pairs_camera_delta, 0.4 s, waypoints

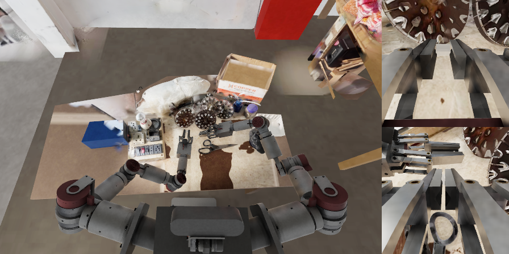R 68 45 1200, -80 20 56, 25 -74 62, 3. L -27 34 1260, 8 -67 74, 100 8 -3, 16. Camera 1191, 1 -42 -91

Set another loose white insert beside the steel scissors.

R: position x=+23 y=-24 z=-11 rotation rx=-15.2 ry=+8.1 rz=+21.5 grip=-3 | L: position x=+50 y=+1 z=-3 rotation rx=+0.1 ry=+5.4 rz=+11.2 grip=-2
